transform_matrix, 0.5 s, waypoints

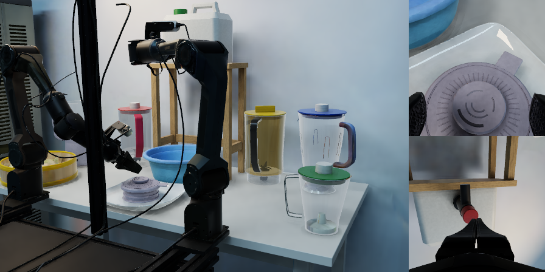R 310 12 436, 96 28 0, -28 96 1, 0. L 145 26 108, 66 -45 -60, -58 -82 -1, 72. Camera -817 -725 421, 87 46 -18, 47 -88 -1
right matrix: -0.006 -0.277 0.961 0.310 0.006 0.961 0.277 0.012 -1.000 0.007 -0.004 0.436; gripper: 0.000
left matrix: 0.489 -0.575 0.655 0.145 -0.356 -0.818 -0.452 0.026 0.796 -0.012 -0.605 0.108; gripper: 0.072

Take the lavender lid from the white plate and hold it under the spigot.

left matrix: 0.486 -0.580 0.654 0.161 -0.354 -0.815 -0.459 0.013 0.799 -0.009 -0.601 0.070; gripper: 0.073
